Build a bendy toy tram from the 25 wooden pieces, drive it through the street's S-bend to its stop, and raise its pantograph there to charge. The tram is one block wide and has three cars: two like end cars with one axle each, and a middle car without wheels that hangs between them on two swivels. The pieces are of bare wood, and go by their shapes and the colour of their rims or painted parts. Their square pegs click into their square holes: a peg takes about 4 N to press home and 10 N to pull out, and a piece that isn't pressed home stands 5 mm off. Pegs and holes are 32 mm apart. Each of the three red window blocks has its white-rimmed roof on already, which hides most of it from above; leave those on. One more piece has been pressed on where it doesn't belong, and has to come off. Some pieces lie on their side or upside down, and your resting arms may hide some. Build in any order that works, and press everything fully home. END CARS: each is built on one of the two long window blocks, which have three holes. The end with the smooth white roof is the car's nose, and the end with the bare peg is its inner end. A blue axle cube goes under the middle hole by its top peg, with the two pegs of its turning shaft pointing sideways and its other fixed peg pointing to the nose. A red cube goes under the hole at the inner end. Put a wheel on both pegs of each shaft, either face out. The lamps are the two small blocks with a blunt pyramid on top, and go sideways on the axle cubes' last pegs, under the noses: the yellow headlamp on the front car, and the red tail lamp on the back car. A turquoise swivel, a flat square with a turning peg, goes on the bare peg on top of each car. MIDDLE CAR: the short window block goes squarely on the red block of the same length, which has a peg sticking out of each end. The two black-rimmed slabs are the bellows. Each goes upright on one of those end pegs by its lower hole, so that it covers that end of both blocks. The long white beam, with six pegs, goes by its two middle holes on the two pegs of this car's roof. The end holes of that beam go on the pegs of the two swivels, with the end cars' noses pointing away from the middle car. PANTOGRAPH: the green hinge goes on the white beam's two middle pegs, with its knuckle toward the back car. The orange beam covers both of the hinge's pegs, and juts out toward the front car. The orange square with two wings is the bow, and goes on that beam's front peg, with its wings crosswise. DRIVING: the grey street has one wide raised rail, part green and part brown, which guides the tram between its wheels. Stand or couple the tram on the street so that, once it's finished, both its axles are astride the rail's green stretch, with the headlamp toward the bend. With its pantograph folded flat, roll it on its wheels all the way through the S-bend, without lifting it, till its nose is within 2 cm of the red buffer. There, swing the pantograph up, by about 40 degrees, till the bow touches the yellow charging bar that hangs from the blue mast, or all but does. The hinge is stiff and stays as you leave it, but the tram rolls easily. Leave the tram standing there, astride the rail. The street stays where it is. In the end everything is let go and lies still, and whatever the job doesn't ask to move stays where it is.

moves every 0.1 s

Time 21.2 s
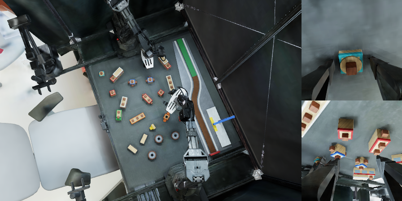C579 R523811318462587531444505418047 L494839380498600500523501403047

hold
L500501500500499500460
L499501501500499500460
L500500500500500500467
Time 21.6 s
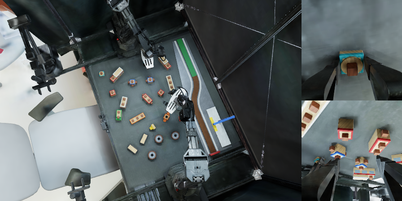C579 R523811318462587531444505418047 L494840380498600501523501403031

L500500500500500500470
L500500500500500500470
L500500500500500500470
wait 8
L500487499
L501474499
